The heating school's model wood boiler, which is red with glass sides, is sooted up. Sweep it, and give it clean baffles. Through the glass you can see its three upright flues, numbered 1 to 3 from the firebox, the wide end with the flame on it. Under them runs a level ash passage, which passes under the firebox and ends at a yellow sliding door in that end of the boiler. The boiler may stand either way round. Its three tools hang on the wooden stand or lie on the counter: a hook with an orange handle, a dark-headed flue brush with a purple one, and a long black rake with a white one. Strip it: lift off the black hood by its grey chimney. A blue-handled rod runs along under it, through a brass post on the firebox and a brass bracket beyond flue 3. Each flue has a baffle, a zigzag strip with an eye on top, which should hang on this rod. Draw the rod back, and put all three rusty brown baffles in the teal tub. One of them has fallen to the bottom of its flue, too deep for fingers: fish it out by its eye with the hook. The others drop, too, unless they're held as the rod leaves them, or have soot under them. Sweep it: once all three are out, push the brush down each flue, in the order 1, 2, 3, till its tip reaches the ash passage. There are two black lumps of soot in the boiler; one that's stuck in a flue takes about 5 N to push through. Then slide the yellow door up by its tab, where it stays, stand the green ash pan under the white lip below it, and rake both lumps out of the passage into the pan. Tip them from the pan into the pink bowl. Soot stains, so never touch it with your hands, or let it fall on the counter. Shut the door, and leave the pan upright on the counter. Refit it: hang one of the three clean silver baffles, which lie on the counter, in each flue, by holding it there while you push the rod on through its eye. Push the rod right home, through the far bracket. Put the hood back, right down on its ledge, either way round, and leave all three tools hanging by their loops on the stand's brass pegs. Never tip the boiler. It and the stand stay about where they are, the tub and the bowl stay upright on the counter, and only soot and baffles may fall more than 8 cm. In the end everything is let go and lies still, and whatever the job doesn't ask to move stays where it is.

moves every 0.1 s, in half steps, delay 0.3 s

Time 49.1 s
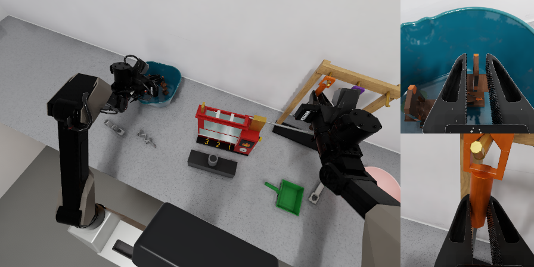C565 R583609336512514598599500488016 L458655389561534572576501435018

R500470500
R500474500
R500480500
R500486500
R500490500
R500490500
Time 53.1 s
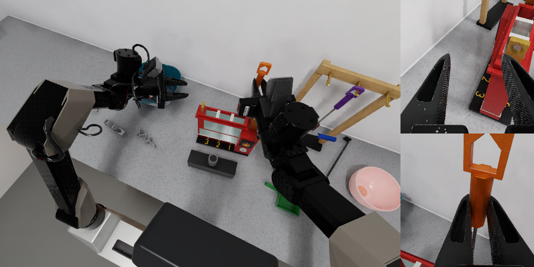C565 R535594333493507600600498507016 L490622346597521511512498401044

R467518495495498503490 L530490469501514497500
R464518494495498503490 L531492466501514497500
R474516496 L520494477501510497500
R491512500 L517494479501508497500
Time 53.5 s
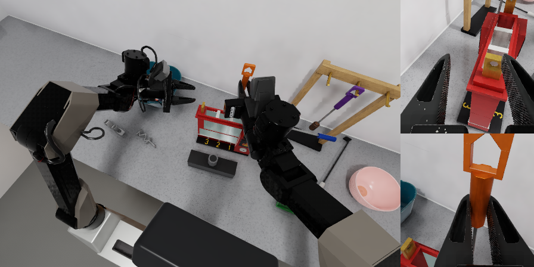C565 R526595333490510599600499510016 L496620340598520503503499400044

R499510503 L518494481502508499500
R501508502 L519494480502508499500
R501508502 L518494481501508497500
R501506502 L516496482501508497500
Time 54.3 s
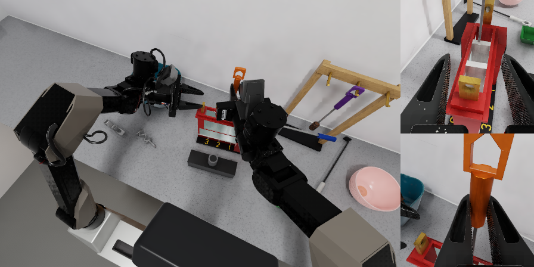C565 R522597332489512599599500511016 L502618333598518494493500400044

L506498495
L505498496
L505498496
L504498494
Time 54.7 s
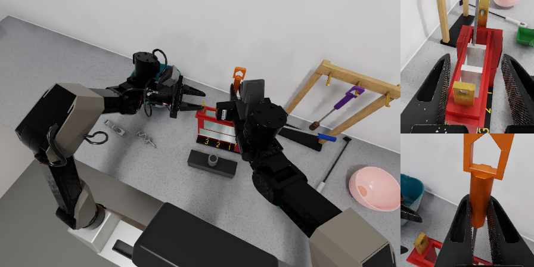C565 R522597332489512599599500511016 L503618332598517492491501400044

L503498497
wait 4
R502510499
R504520498497500499490
R502536499
R503546501
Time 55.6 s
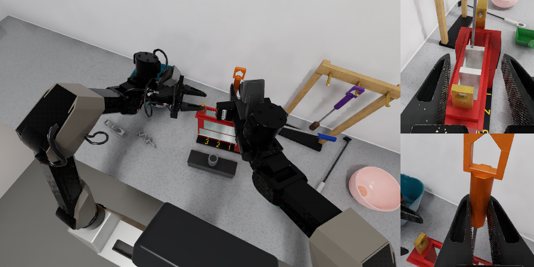C565 R522597332489512599599501511016 L503618332598517491490501400044

R504554500
R504562498
R505558497
R504554498
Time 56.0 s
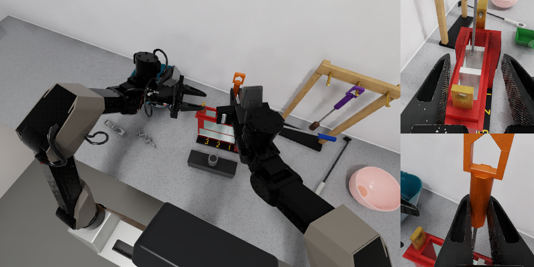C565 R523603332490512599599500510016 L503618332598517491490501400044

R502552499
R502550499
R500550500
R500548500
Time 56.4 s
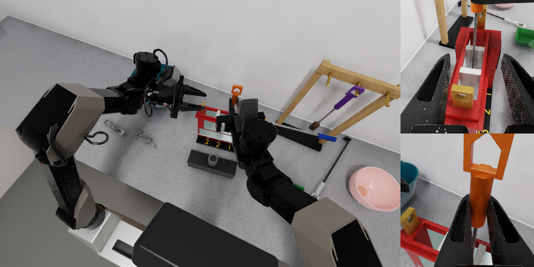C565 R523613332490513599599500510016 L503618332598517491490501400044

R500530500
R502514499
R496502502
R490494502
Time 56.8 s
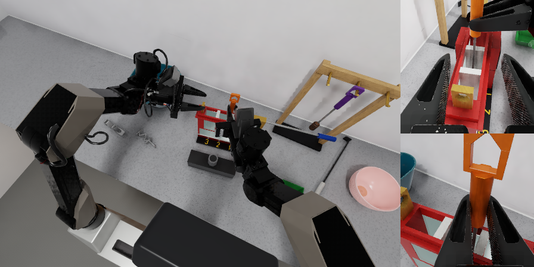C565 R523622332490513599599500510016 L503618332598517491490501400044

R486496504
R484498503
R487500501
R492500502
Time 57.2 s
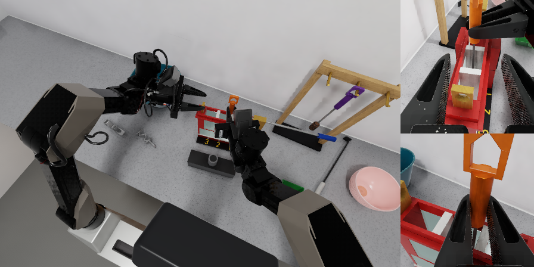C565 R523623332490514599599500510016 L503618332598517491490501400044

R498486501
R497470499
R497458499
R497446499
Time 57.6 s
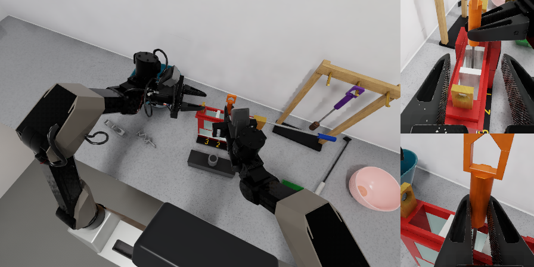C565 R521623333490514598599500511016 L503618332598517491490501400044

R500430500
R499422498
R499412498
R497408499
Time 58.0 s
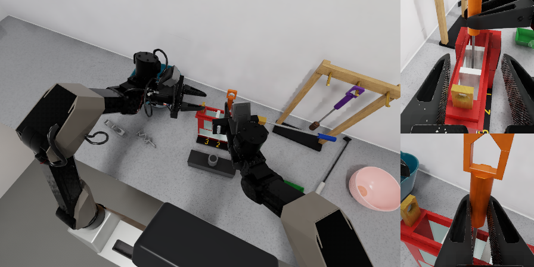C565 R521618333490515598599499511016 L503618332598517491490501400044

R499410498
R499412498
R499412498
R499412498
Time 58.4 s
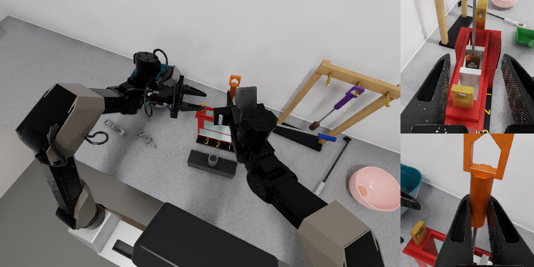C565 R521603333490516598599499511016 L503618332598517491490501400044

R499442498
R498472501
R498496501
R497504499
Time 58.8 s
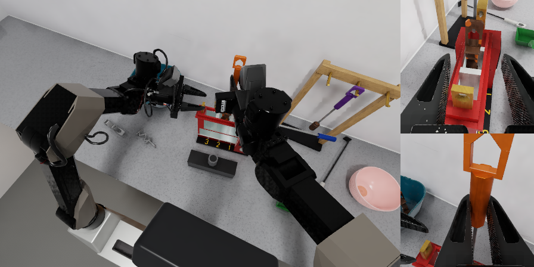C565 R521588333490514598599500511016 L503618332598517491490501400044

hold
hold
hold
hold
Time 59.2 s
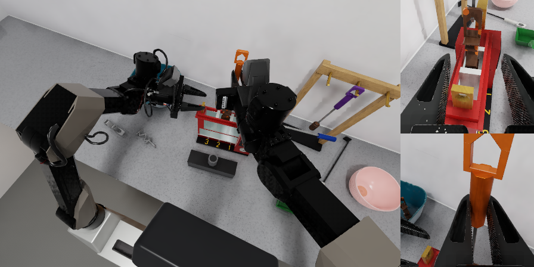C565 R521586333490514598599500511016 L503618332598517491490501400044

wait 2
L522504499499506503493
L542508496499510503493
L555512495498514501500
L555518495498514501500
L537516499498508501500
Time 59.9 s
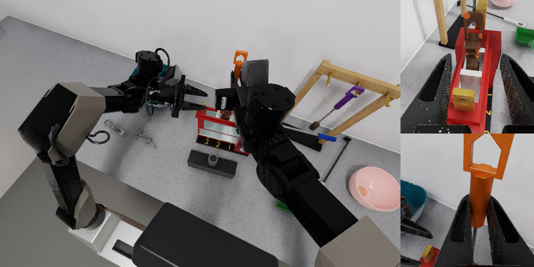C565 R521587333489514598599500511016 L505617332598517489488502401040

L531514497498506501500
L529512496
L529508496
L520508495
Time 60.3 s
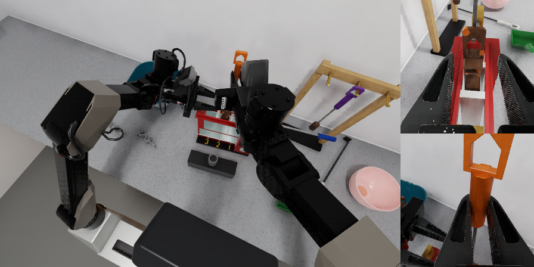C565 R521587333489514598599500511016 L514619331597517482481501402038

L516506497
L516504497
L516504497
L516504497
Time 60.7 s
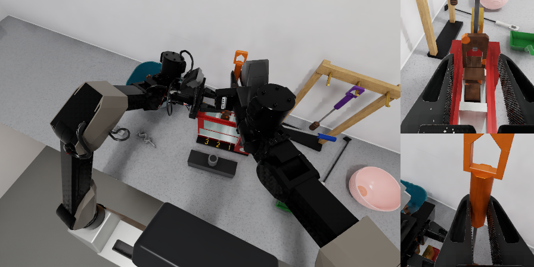C565 R521587333489514598599500511016 L518620330597517480480501402038

L516504497
L515504495
L509504496501500502462
L504502498501500502462
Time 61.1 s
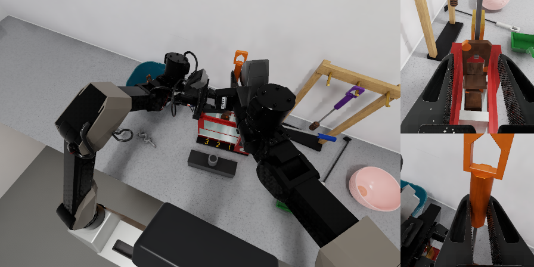C565 R521587333489514598599500511016 L521621330597517481480501402038

L501500502500500500478
L500500500500500500480
L500500500500500500480
L500500500500500500480
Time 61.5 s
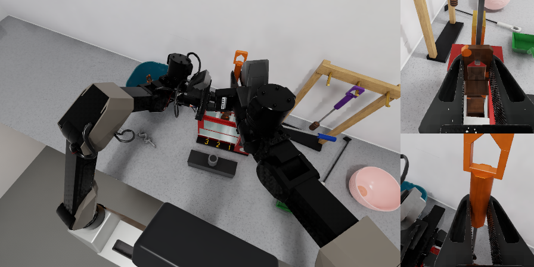C565 R521587333489514598599500511016 L522621329596518481480501402021

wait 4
R500512500
R498526501
R501524502
R501516502
R513504500
R523500498
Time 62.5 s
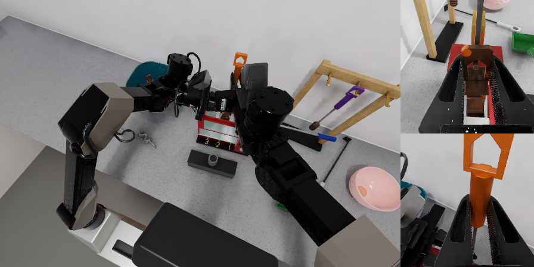C565 R521589333490513599599500510016 L522621329596518481480501402021

R536498497
R539500498
R524478500
R511460499
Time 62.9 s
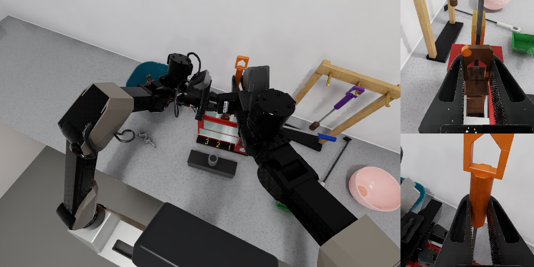C565 R523590332489514598599500511016 L522621329596518481480501402021

R509446500503502501490
R513448499
R532482498504506500490
R549510497506510499490
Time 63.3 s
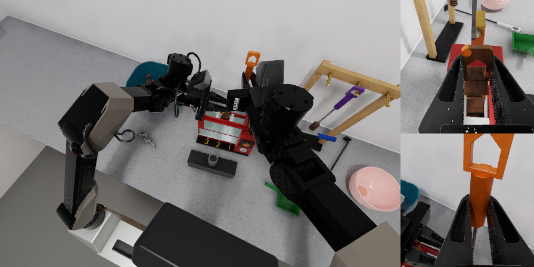C565 R528585332490514598599500510016 L522621329596518481480501402021

R556532496503512497490 L500470500
R553534495503512497490 L500440500
R538522496503508497490 L500438500
R542522496501510497490 L492438510507494497490
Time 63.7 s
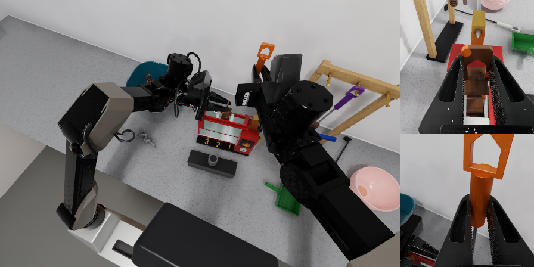C565 R534581331494510599600500506016 L522621329596518480480500402021

R550526495502512499490 L481446520507490501490
R559530495502514499490 L468470535512482503490
R559534495502514499490 L457488546516476501490
R559534495500514500490 L451506547514476502490
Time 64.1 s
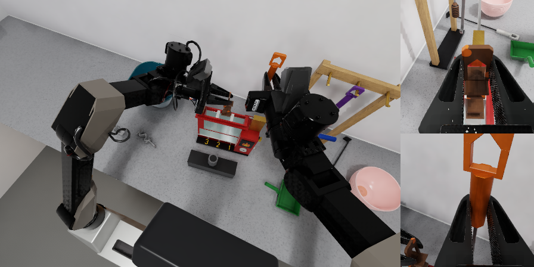C565 R542586330500507600600499500016 L522612330597519482481501402021

R558534493498514501490 L448514546513476505490
R558532491496514502490 L448516546511476506490
R557534489496512502490 L448512544509478505490
R557534489496512502490 L446514540508478503490
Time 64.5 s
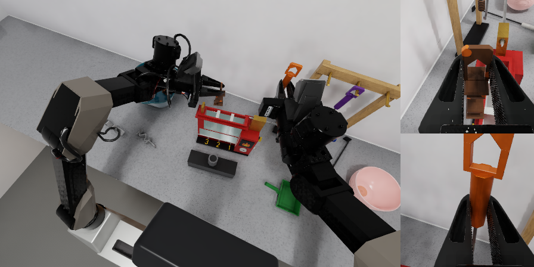C565 R553592329509506599600499491016 L515610338598522498495511401021

R557534489496512502490 L446518540506478504490
R554532488495510503490 L445522538503478505490
R557532489492510502490 L444522537500480504490
R557530489494510501490 L443522535498480505490
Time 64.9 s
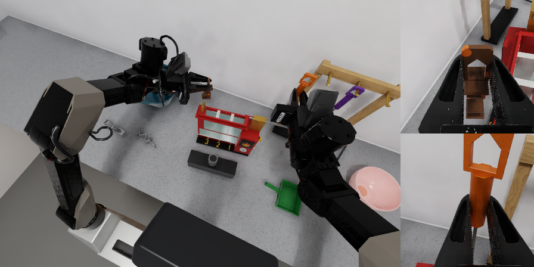C565 R563598327518508598598500482016 L507614346596524513509517402021

R558532491494510501490 L444524537498478505490
R535522495495506503490 L445522534495478504490
R514510498 L444524532494478505490
L443526535492476506490
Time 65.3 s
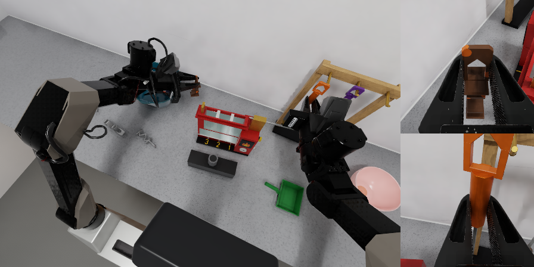C565 R574604325524512596597500476016 L497619352593528525521518404021

L443526535492476506490
L444526532491476504490
L444526530489476505490
L444528530489478505490
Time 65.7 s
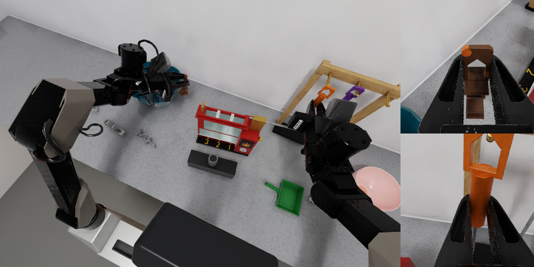C565 R578606325527514595596500473016 L488624358587533537534514407021

L444528532491478504490
L444532532491476504490
L444536532488476503490
L446538531490478502490
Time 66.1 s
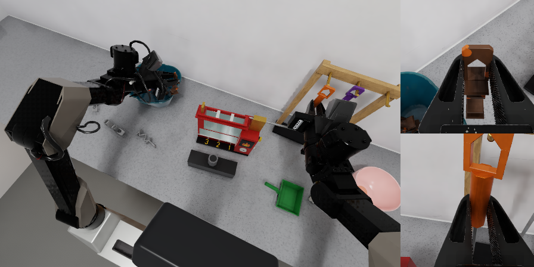C565 R577606325526515595596500473016 L478628364580538547547510412021

L447538533493480503490
L449542532492480502490
L451542531492480502490
L452546531492482502490
